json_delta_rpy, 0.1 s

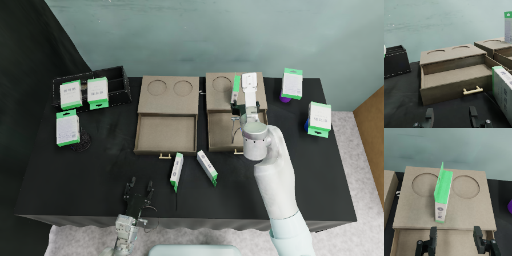R 615 -136 173, 81 -2 -59, 5 -99 10, 50. L 347 204 60, 99 -13 -2, -14 -99 -9, 51. Camera 150 4 916, 44 4 -90, 5 -100 -2

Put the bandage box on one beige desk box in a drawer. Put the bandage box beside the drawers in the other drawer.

{"right": {"position": {"x": 2.6, "y": 2.0, "z": 4.1}, "rotation": {"roll": 0.2, "pitch": 1.4, "yaw": -1.5}, "grip": 0.71}, "left": {"position": {"x": -9.3, "y": -9.4, "z": -1.7}, "rotation": {"roll": -0.3, "pitch": -0.1, "yaw": 0.4}, "grip": 0.71}}
